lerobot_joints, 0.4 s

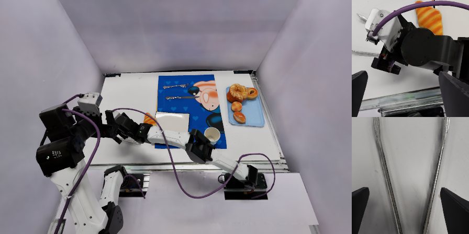R joints 70 154 138 -16 9 7, 252 348 91, 42 75 -51, 87 -50 -2, 84. L joints 21 44 81 -76 24 19, 166 306 335, 80 -13 -58, -16 -99 1, 81. Camera -122 23 863, 51 2 -86, 0 -100 -2
{"right_j1.pos": 70.3, "right_j2.pos": 153.7, "right_j3.pos": 138.5, "right_j4.pos": -15.6, "right_j5.pos": 8.6, "right_j6.pos": 6.6, "right_grip.pos": 99, "left_j1.pos": 21.0, "left_j2.pos": 44.5, "left_j3.pos": 80.8, "left_j4.pos": -76.0, "left_j5.pos": 24.3, "left_j6.pos": 18.9, "left_grip.pos": 95}

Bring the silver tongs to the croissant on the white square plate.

{"right_j1.pos": 69.6, "right_j2.pos": 159.4, "right_j3.pos": 141.4, "right_j4.pos": -17.3, "right_j5.pos": 7.7, "right_j6.pos": 5.6, "right_grip.pos": 100, "left_j1.pos": 21.0, "left_j2.pos": 44.5, "left_j3.pos": 80.8, "left_j4.pos": -76.0, "left_j5.pos": 24.3, "left_j6.pos": 18.9, "left_grip.pos": 95}
